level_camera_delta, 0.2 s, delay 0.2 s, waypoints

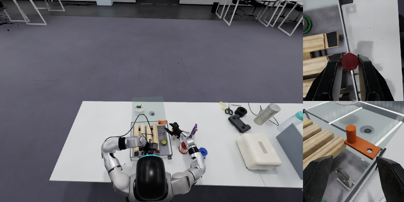R 139 905 517, -64 36 68, 74 4 67, 49. L 22 875 311, 46 89 -5, -11 0 -99, 17. Camera 1027, 1 76 65, 100 -2 0

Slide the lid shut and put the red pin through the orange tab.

R483497516500494496501 L500500500500499500483
